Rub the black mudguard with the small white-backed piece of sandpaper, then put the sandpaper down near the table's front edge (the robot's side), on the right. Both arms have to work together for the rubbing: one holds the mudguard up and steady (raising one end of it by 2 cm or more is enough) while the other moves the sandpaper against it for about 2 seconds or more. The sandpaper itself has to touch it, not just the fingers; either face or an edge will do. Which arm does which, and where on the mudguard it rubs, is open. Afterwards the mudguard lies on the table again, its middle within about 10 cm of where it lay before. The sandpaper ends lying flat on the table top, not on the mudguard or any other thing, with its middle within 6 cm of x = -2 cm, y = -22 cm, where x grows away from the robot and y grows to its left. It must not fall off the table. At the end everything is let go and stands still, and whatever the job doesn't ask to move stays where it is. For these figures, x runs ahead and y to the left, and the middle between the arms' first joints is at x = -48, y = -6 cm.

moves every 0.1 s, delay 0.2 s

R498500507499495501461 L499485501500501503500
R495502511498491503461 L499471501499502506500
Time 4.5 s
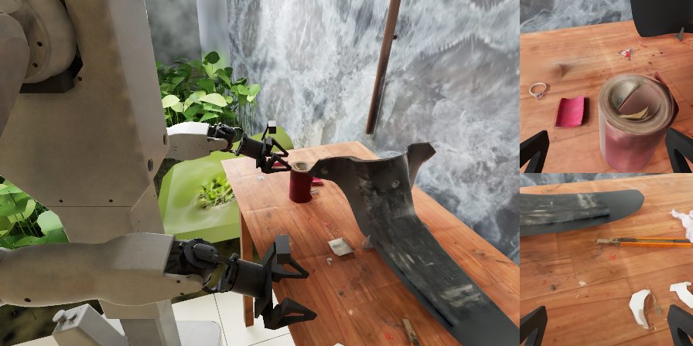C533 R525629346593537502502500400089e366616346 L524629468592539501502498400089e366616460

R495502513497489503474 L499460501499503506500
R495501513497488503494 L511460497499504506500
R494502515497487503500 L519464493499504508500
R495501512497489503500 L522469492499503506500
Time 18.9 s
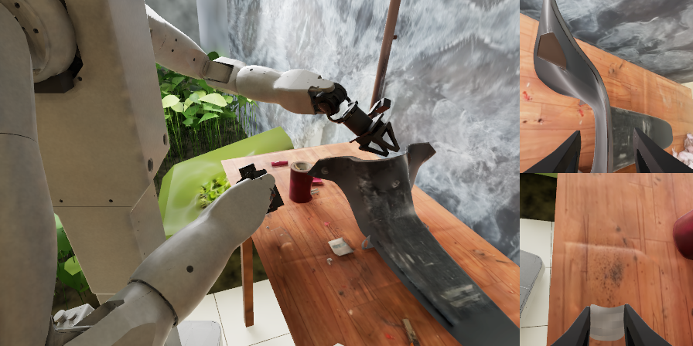C533 R505639425508572568593471520024e444603295 L590604437576558471525433430034e467582523

R509503472504510504500 L503504493
R512501473504511502500 L503503494
R509502477502508502500 L502503495
R507502481502506502500 L502501496
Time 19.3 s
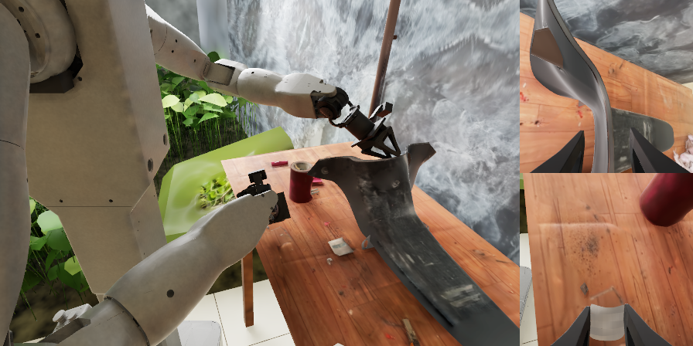C533 R510640414517569570596473504025e436602290 L591606435576558471524433430034e467583522

R506500486502505502500 L502500497
R506500489501504501500 L502500497
R504501491501503501500 L502500498
R504500492 L502500498
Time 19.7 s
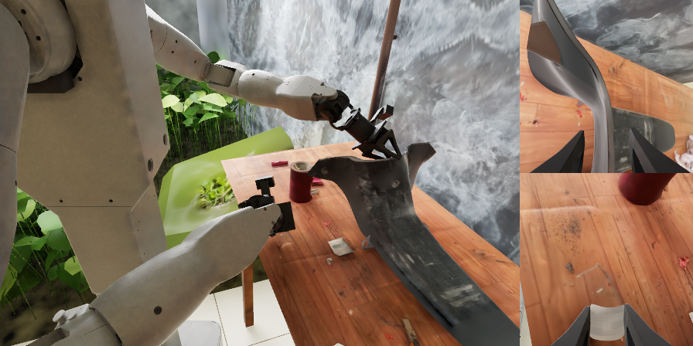C533 R513640408521568571597474495025e432601287 L591607434576558471524433430034e468584521

R503501492501502501500 L502499498
R504500492501503501500 L502499498e504495501
R504501492 L501499498e504495502
R503501493500502501500 L502498499
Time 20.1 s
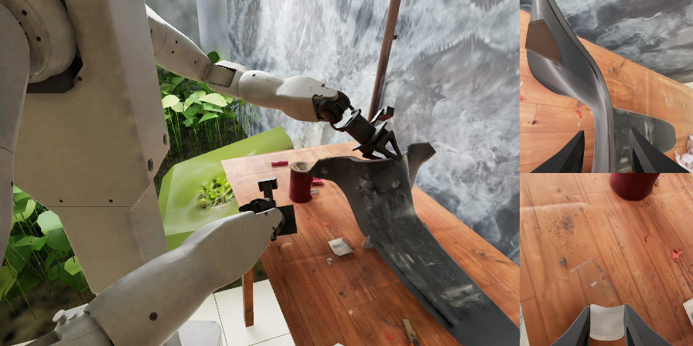C533 R515639406524566571596475491025e431601286 L591608433576558471524433430034e468584520

R503500495 L503495501
R501500498 L503494501
L503495501
L502496501
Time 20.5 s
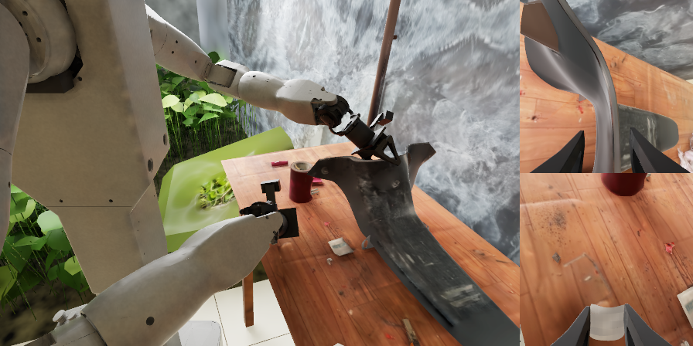C533 R516639405525566571596475489025e430601285 L590610432575559471524434429034e469583520

L502496501
L501498501
hold
hold
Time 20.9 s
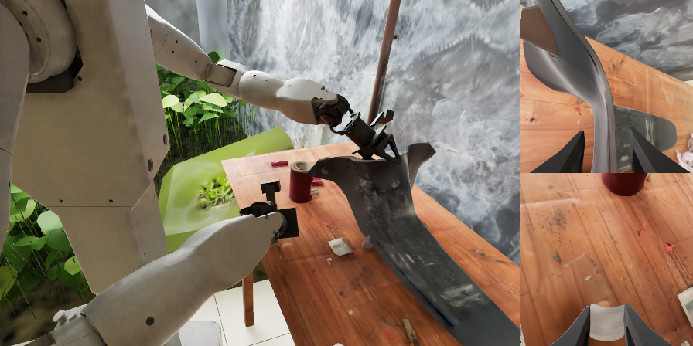C533 R516639405525566571596475489025e430601285 L591609432576558471524433430034e469583520

hold
R510500488502504500500 L500500500500500500465
R521499477505509500500 L500500500500500500465
R525501471505512500500 L500500500500500500481
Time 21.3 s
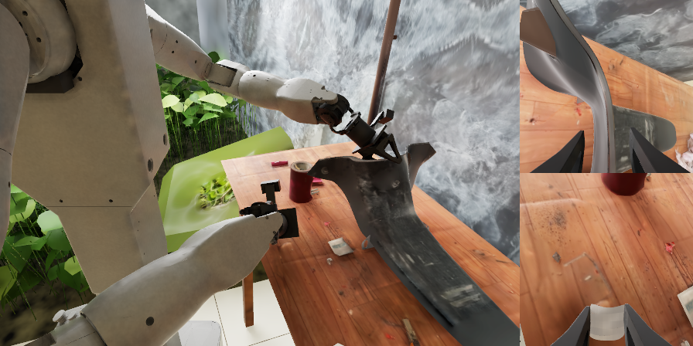C533 R516639404525565572596476488025e429600285 L591609432576558471524433430020e469583520

R522504473504512502500
R522501477505512503500
R521501481504511503500
R525500482504512502500
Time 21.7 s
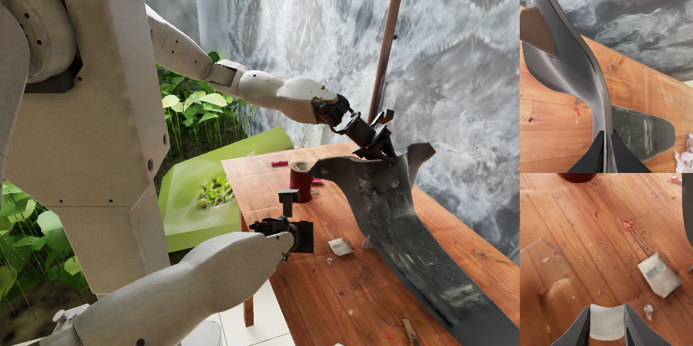C533 R527638392537561570593479469025e426600284 L591609432576558470524433430005e469583520

R528498484506512502500
R525498486505511502500
R526499488504511502500
R529498489505512503500
